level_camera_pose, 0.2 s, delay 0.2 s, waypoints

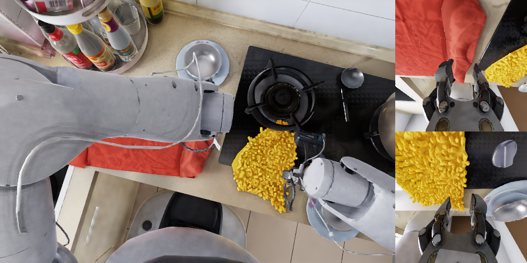R 275 745 -15, 1 100 3, 97 -1 -25, 45. L 18 726 119, 0 100 1, 100 0 -7, 43. Camera 807, 0 99 16, 100 0 0
R569686246501600503597499475045 L504681280500600501600500493043

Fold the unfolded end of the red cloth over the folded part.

R569686246501600503597500475046 L506683280500600501600500493044
